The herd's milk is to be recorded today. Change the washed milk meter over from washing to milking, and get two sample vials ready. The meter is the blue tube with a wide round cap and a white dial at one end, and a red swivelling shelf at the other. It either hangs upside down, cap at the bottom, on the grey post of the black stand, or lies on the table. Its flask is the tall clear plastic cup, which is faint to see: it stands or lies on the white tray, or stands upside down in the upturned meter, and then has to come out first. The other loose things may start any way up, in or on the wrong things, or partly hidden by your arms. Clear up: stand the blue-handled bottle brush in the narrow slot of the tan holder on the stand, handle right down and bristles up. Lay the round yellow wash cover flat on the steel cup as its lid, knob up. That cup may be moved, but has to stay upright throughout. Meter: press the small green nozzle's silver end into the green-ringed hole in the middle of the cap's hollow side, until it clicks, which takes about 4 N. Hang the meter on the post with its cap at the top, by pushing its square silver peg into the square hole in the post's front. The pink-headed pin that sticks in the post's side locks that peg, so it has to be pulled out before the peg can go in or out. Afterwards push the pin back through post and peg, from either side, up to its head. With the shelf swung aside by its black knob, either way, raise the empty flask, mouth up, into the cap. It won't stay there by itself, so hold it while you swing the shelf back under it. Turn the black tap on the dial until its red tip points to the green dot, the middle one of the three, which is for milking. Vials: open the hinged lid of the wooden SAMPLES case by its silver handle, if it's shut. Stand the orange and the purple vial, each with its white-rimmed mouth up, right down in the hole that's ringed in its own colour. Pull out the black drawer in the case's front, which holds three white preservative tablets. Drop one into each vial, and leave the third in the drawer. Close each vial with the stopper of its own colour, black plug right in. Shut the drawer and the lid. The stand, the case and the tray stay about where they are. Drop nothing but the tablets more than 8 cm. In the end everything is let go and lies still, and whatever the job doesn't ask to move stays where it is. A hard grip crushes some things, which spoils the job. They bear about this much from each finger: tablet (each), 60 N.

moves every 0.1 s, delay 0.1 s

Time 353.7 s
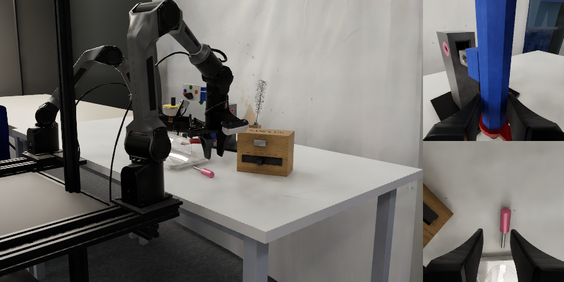C512 R501572546496598517416506446035 L502568631598515513513499401032

R498502499 L502493498
R498502498 L501494499
R498502498 L501495499
R499502499 L501495499
R499502499 L501495499
R499502499 L501495499
R499502499 L501495499
R499502499 L501495498
R499501499 L500496499
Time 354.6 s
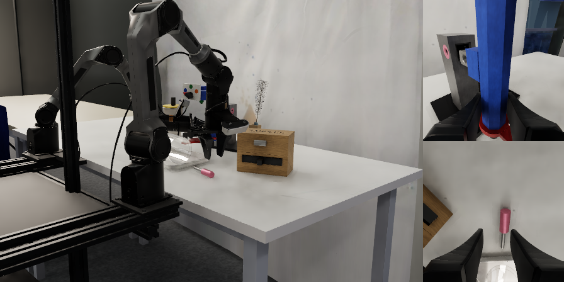C512 R501573546495598517416506446035 L503567631598514513513499401032

L500497499
L500498499
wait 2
R497504498 L501499499
R496507497499500502500 L502499499
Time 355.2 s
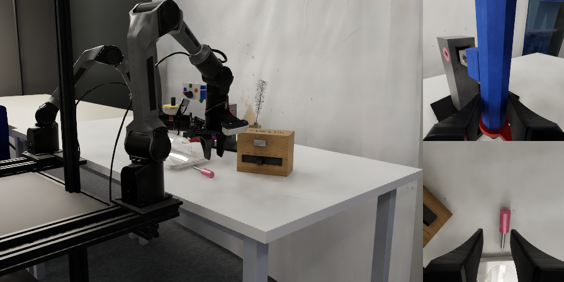C512 R501573545495598517416505445035 L503566631598513513513500401032

R494512496498500503500 L504500500
R493516496498500504500 L505500501500501499490
R493519498499500503500 L505501503
R494521500499500502500 L505504504
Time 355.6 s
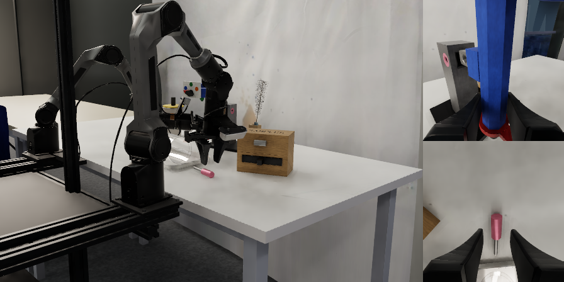C512 R499577543491599513416500446035 L504564631599511512512500401032

R496520502 L505507505
R497519504 L505510508
R499512504 L502512508499499503490
R500510504 L503512510498499504490
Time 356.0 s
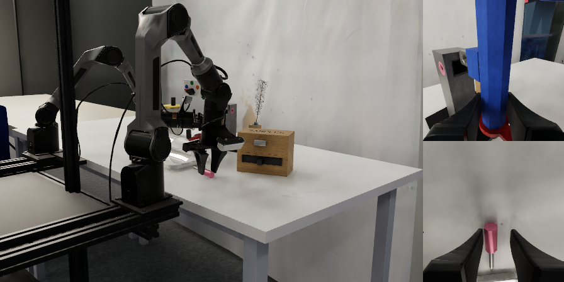C512 R497584543489599512416497446035 L507562631599509510510501401032

R500509503 L504512515498498504490
R500506502 L506511517498498504490
R500503502 L505511520497497503490
R500501502 L504511522497496503490
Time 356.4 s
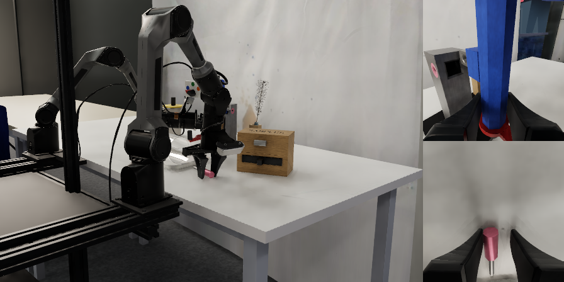C512 R497586543489599512416498446035 L508563630599509507507503400032

R500500502 L504510524496495503490
L504510525496494503490
L504510527496494503490
L501511525496494504490
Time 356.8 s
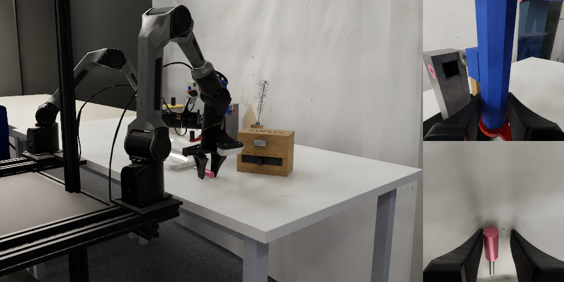C512 R497586543489599512416498446035 L511563631599508506506503400032

L499511524496494504490
L498511522496494504490
L497511522495494503490
L497511522495494503490
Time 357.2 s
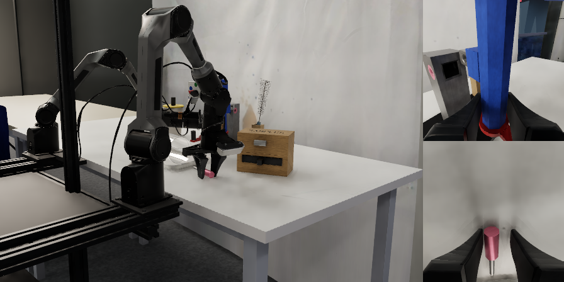C512 R497586544490599513416498446035 L511563632599509506506504400032

L497511522495494503490
L497511522495494503490
L497511522495494503490
L497511522495494503490
L497511522495494503490
L497511522495494503490
L497511520496494503490
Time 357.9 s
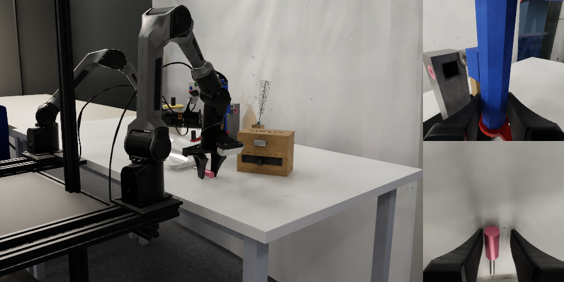C512 R497586544490599513416498446035 L512563632599508506505503400032

L496511518496495504490
L496509514497495503490
L496509512497496503490
L497508510498496503490
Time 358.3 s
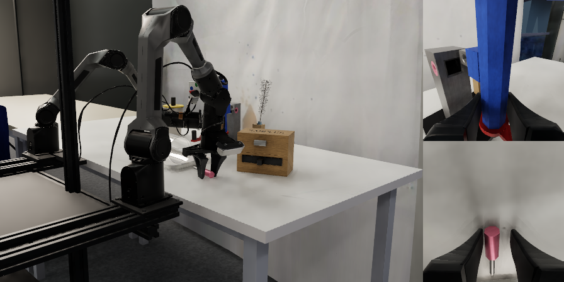C512 R497586544490599513416498446035 L512563634599509507507502400032

L497508510498496502490
L497508510498496503490
L497508510498496503490
L497508510498496502490
L497508510498497502490
L497507509498497502490
L497507509498497502490
L497507509498497502490
L497507509498497502490
L497507509498497502490
L496507507498497502490
L495507505498497502490
L494505501499498502490
L492505497
L491504494499500502490
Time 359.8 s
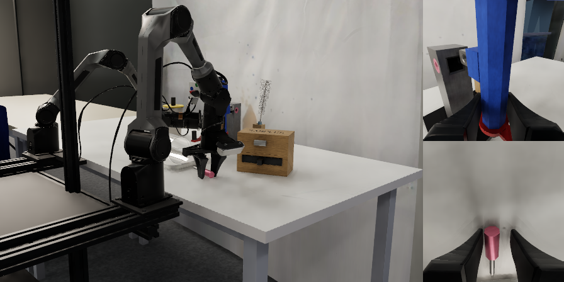C512 R497586544490599513416498446035 L511564635599510509509501400032

L491501491
L494497489
L496495485502503500490
L496495484502504500490
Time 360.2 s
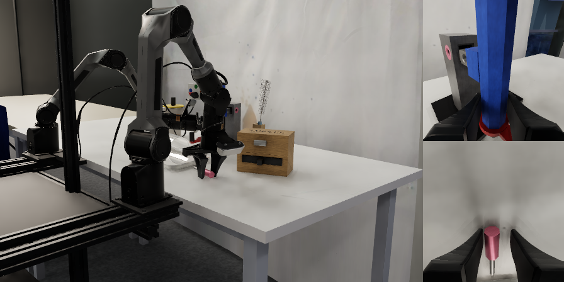C512 R497586544490599513416498446035 L508567638598514512513498401032

L496497486502504501490
L495498488501503502490
L496498489501503502490
L497498488501504502490
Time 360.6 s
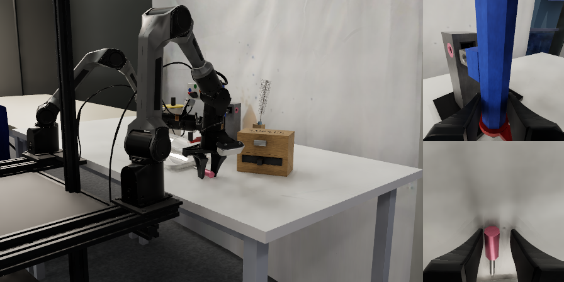C512 R497586544490599513416498446035 L507567638598515513513497401032

L498498488502504501490
L498498488502504501490
L499498487502503500490
L499498487502503500490
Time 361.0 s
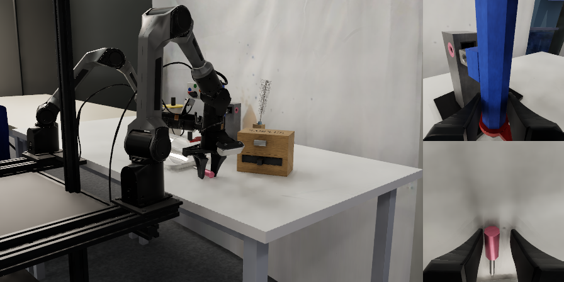C512 R497586544490599513416498446035 L507567638598516512513497401032

L499498487502503500490
L499498487502503500490
L499498487502503500490
L499498487502503500490
L499498487502503500490
L499498488502503500490
L501496487502504500490
L503494488503504499490
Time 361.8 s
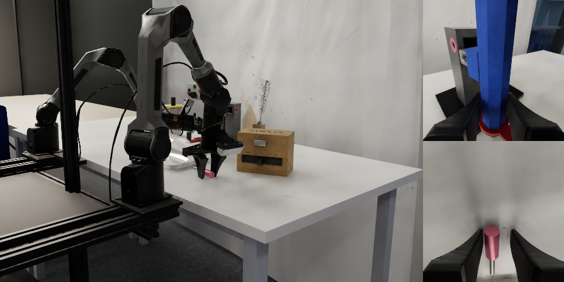C512 R497586544490599513416498446035 L505569638598518513514496401032

L503493488503504499490
L503494488503504499490
L503494488502504498490
L503494488503504498490
L504494488503504498490
L504494488503504498490
L503494488503504498490
L503494488503504498490
L504494488503504498490
L504494488503504498490
L503494488503504498490
L504494488503504498490
L504494488503504498490
L503494488503504498490
L503494488503504498490
L504494488503504498490
L504494488503504498490
L504494488503504498490
L503494488503504498490
L504494488503504498490
L503494490502504498490
L503494491502503498490
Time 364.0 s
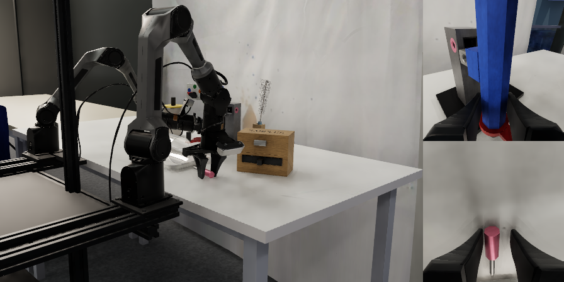C512 R497586544490599513416498446035 L505568638598518513514497401032

L503494490502503498490
L503494490502504498490
L503494491502503498490
L503494491502503498490
L503494490502503498490
L503494491502503498490
L503494491502503498490
L503494491502503498490
L503494491502503498490
L503494491502503498490
L502494492502503499490
L502495492502503499490
L502496494
L501498496
L501498496
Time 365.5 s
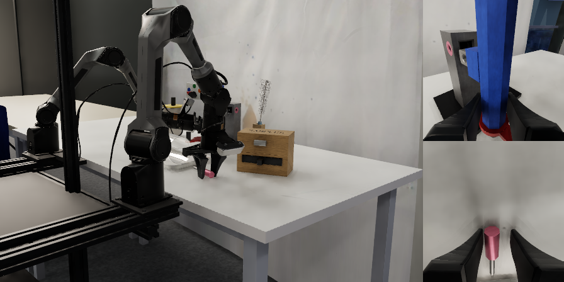C512 R497586544490599513416498446035 L506568637598517512512498401032

L501498497
L501497495
L500496493501502499490
L502495492502504498490
L503495492502504498490
L503496494501504498490
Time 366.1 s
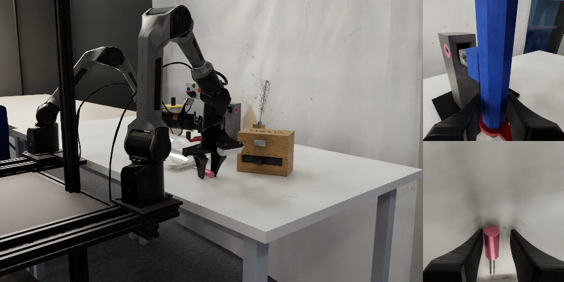C512 R497586544490599513416498446035 L506567636598516510510499401032

L502497497
L502497498
L502498500
L502498500
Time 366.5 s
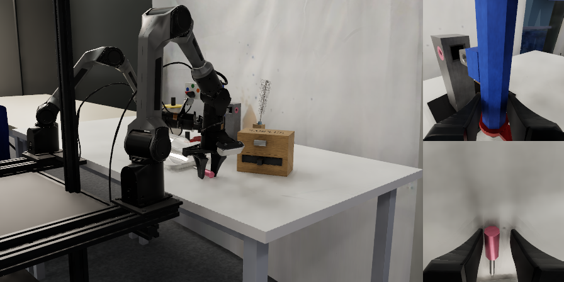C512 R497586544490599513416498446035 L506566635598516508508500400032

L502498500
L502498500
L502498501
L502498501
L502498500
L502499500
hold
L501499501
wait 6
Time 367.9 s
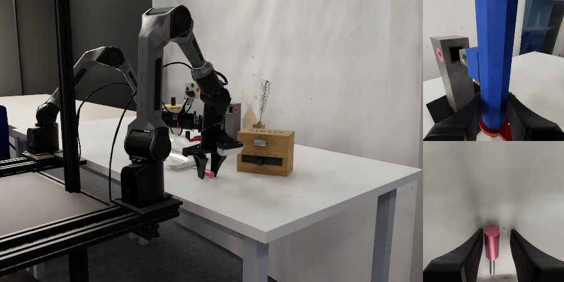C512 R497586544490599513416498446035 L506566634599515507507499400032

hold
hold
hold
hold
hold
